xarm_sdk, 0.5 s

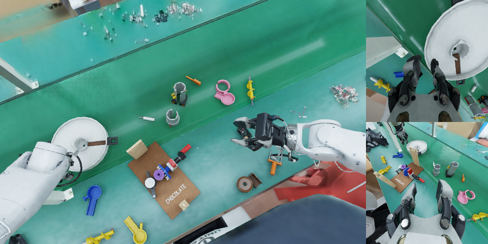R 322 -229 246, 58 74 -34, 79 -62 0, 51. L 493 345 83, 16 20 -97, 80 -60 1, 22. Camera 216 4 910, 29 -14 -95, -44 -90 0
right.set_servo_cartesian([322.5, -228.5, 245.6, 179.5, -70.0, 52.2])
right.set_gripper_position(362)
left.set_servo_cartesian([493.5, 345.0, 83.0, 179.5, -15.2, 53.3])
left.set_gripper_position(156)

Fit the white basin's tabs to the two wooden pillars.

right.set_servo_cartesian([322.5, -228.5, 245.7, 179.3, -70.0, 52.4])
right.set_gripper_position(369)
left.set_servo_cartesian([495.7, 352.9, 74.0, 179.9, -15.6, 53.5])
left.set_gripper_position(163)
